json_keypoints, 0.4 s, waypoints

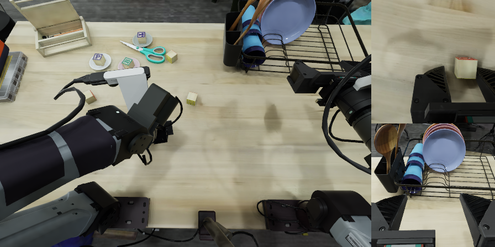R 309 -244 221, 97 1 -25, 1 -100 0, 92. L 225 167 21, 44 10 -89, 17 -98 -3, 51. Camera 20 56 526, 41 1 -91, 2 -100 0
{"right": {"points": [192.6, -245.8, 251.8, 307.9, -188.0, 221.5, 309.3, -300.4, 221.0]}, "left": {"points": [173.0, 154.4, 128.4, 231.4, 131.7, 20.0, 219.0, 202.0, 22.1]}}

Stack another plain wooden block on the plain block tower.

{"right": {"points": [192.6, -245.8, 251.8, 308.0, -188.0, 221.7, 309.4, -300.4, 221.3]}, "left": {"points": [177.6, 149.6, 123.5, 237.1, 123.4, 16.6, 226.7, 193.0, 16.9]}}
